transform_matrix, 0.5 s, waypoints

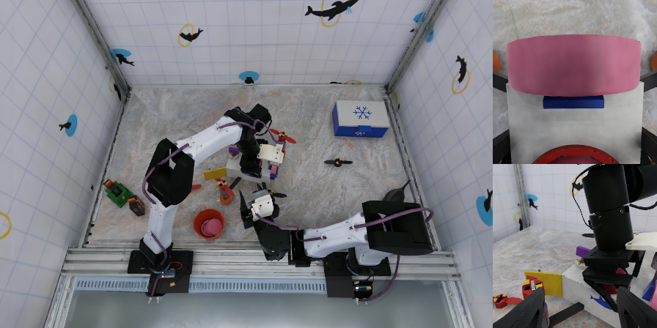R 162 23 199, 93 36 -3, 36 -93 1, 52. L 302 -10 93, -7 -31 -95, -97 23 0, 74. Camera -172 14 950, 49 2 -87, 1 -100 -2
right matrix: 0.026 0.362 0.932 0.162 0.022 -0.932 0.362 0.023 0.999 0.011 -0.032 0.199; gripper: 0.052
left matrix: -0.214 -0.974 -0.073 0.302 -0.923 0.226 -0.312 -0.010 0.320 0.001 -0.947 0.093; gripper: 0.074

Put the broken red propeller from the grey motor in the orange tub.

right matrix: 0.025 0.368 0.929 0.162 0.011 -0.930 0.368 0.023 1.000 0.001 -0.027 0.200
left matrix: 0.042 -0.999 0.023 0.340 -0.943 -0.048 -0.329 -0.006 0.330 -0.008 -0.944 0.093; gripper: 0.034
